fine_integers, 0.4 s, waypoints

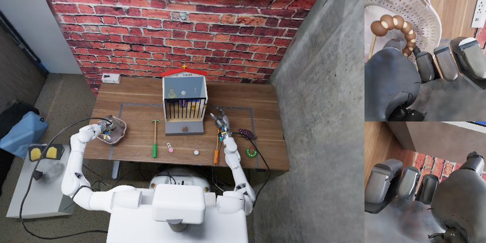R 671 -205 141, 57 81 15, -75 44 48, 94, tips -33 -105 249, -34 -216 249, -3 -137 150, 18 -140 143, 34 -152 127. L 530 522 89, 25 44 -86, 87 -49 0, 16, tips -42 153 234, -42 177 235, -19 146 142, 0 151 132, 19 159 122. Camera -95 -1 1457, 46 1 -89, 6 -100 2
67065,-20511,14073,-3353,14920,11942,9398,-3311,-10476,24939,-3397,-21602,24888,-337,-13696,14975,1827,-14031,14296,3410,-15172,12677,53028,52189,8858,-24190,-14049,-6553,1569,-4173,15346,23428,-4233,17711,23493,-1905,14574,14193,-20,15060,13168,1894,15902,12246

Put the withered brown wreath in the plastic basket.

67065,-20511,14073,-3353,14920,11942,9400,-3311,-10477,24939,-3400,-21608,24886,-336,-13693,14979,1827,-14030,14297,3410,-15172,12677,53074,53200,3150,-24188,-14196,-6464,1004,-4207,15281,23460,-4234,17713,23494,-1905,14574,14193,-21,15061,13167,1894,15902,12245
